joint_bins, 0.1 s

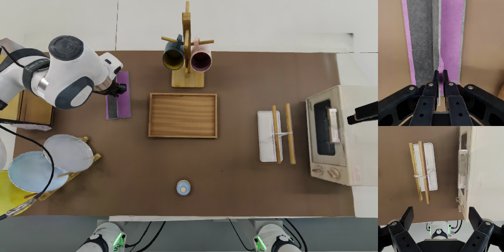R joints 1 0 -7 -90 -1 82 0, 520 -452 356, -16 -1 -99, -7 -100 3, 87. L joints 29 45 -59 -88 47 106 -40, 678 328 80, -1 13 -99, 10 -99 -13, 9. Camera 467 0 757, 11 1 -99, 0 -100 -1

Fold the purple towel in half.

128 128 128 128 128 128 128 255 128 128 128 128 128 128 128 0
